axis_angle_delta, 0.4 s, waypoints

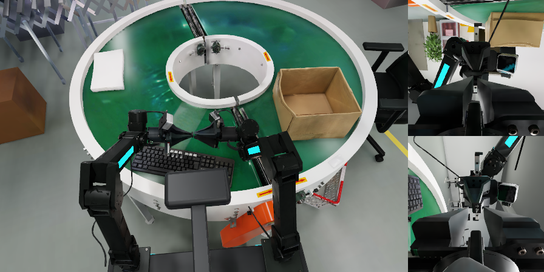R 375 6 219, -1 99 10, 0 -10 100, 24. L 376 38 223, 1 -99 -11, 100 2 -1, 4. Camera -143 -8 961, 57 -1 -82, -6 -100 -3

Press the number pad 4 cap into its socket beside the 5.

right position: 0.1 0.6 0.1; rotation: 0.73 0.55 -0.41 1.2; gripper: 2.4
left position: 0.0 0.0 0.0; rotation: 0.09 0.98 0.17 0.2; gripper: 0.0
